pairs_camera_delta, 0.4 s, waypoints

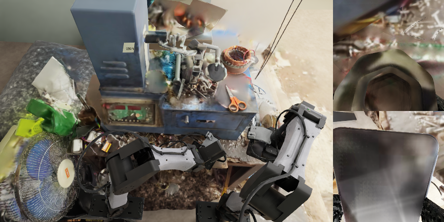R 375 152 750, -3 54 84, 40 -77 51, 75. L 164 184 882, 28 3 96, 82 51 -25, 71. Camera 873, 2 -54 -84

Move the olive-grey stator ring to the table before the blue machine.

R: grip=-40 | L: position x=+41 y=-28 z=+12 rotation rx=+6.0 ry=+4.0 rz=-5.5 grip=-41
